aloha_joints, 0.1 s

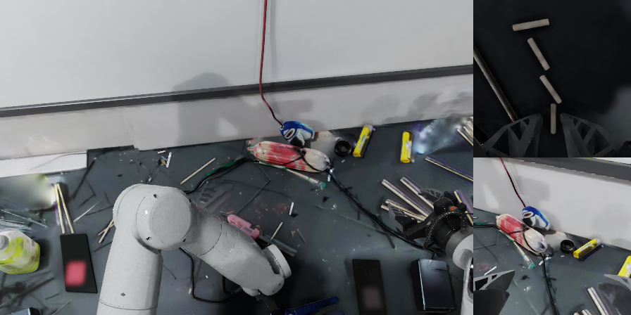R joints -128 -43 152 -122 35 51 52, 363 -404 269, 77 30 -57, 40 -92 5, 79. L joints 161 100 -136 -110 -152 25 34, 213 -57 14, 0 0 -100, -87 -49 0, 16. Camera 61 19 1187, 42 -3 -91, -3 -100 2
[2.802, 1.753, -2.374, -1.918, -2.653, 0.432, 0.600, 0.20, -2.231, -0.753, 2.648, -2.131, 0.606, 0.890, 0.902, 1.00]

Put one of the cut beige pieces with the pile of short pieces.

[2.807, 1.754, -2.370, -1.915, -2.650, 0.431, 0.599, 0.19, -2.231, -0.753, 2.648, -2.131, 0.606, 0.890, 0.902, 1.00]
